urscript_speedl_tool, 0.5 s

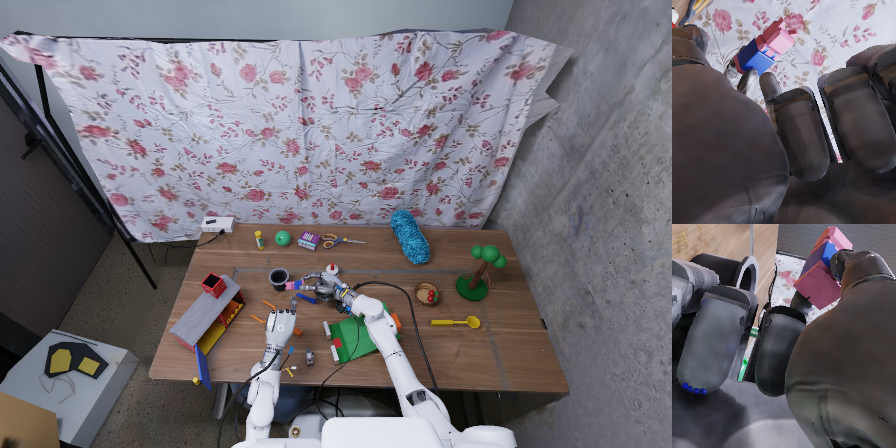R -122 1078 649, -98 6 -20, 13 -56 -82, 19, tips -55 -154 228, -54 -181 228, -26 -143 131, -7 -150 124, 12 -154 121. L -151 1089 563, -9 56 82, -3 -83 56, 48, tips -58 136 228, -58 195 228, -20 146 129, -1 149 124, 18 153 119. Camera 1251, 0 75 66, 100 0 0

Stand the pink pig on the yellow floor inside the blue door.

speedl(in_tool([-0.002, 0.002, 0.001, 0.00, 0.00, 0.00]), a=5) # right
rq_move(255) # right
set_thumb([0.000, 0.000, 0.000]) # right
set_index([0.000, 0.000, 0.000]) # right
set_middle([0.000, 0.000, 0.000]) # right
set_ring([0.000, 0.000, 0.000]) # right
set_little([0.000, 0.000, 0.000]) # right
speedl(in_tool([0.000, 0.000, 0.000, 0.00, 0.00, 0.00]), a=5) # left
rq_move(117) # left
set_thumb([0.000, 0.000, 0.000]) # left
set_index([0.000, 0.000, 0.000]) # left
set_middle([0.000, 0.000, 0.000]) # left
set_ring([0.000, 0.000, 0.000]) # left
set_little([0.000, 0.000, 0.000]) # left
